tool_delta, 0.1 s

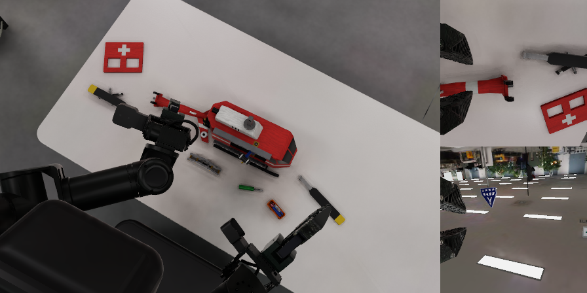R 229 903 105, 70 -39 60, -26 -92 -29, 20. L -138 1110 391, -11 86 50, 37 -44 82, 38. Camera 1179, 0 97 26, 100 0 0

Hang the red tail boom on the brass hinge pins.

R500500500500500500501 L502507505501501496501
